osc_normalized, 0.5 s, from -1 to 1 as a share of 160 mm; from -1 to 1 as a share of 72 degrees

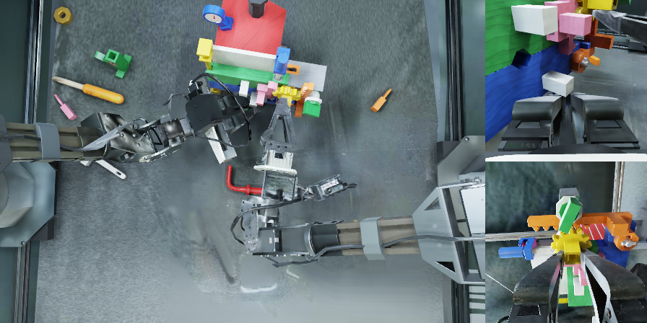R 134 -63 160, 98 -18 2, 2 2 -100, 15. L 157 -24 73, 35 -91 -23, -93 -36 0, 0. Camera 2 -2 719, 8 1 -100, -1 -100 -1

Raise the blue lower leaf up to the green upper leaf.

[0.025, -0.004, -0.003, 0.000, 0.000, 0.000, 1.00, 0.000, 0.000, 0.000, 0.000, 0.000, 0.000, 1.00]
